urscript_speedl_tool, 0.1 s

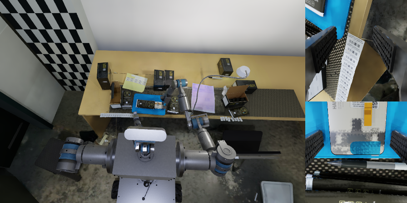R 115 1298 662, -17 99 1, 8 0 100, 82. L -123 1265 537, -14 81 57, 21 59 -78, 47. Camera 1307, 2 88 48, 100 -2 0

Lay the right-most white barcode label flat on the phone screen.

speedl(in_tool([0.000, 0.000, 0.000, 0.00, 0.00, 0.00]), a=5) # right
rq_move(24) # right
speedl(in_tool([0.002, 0.016, 0.003, 0.00, 0.00, 0.00]), a=5) # left
rq_move(129) # left
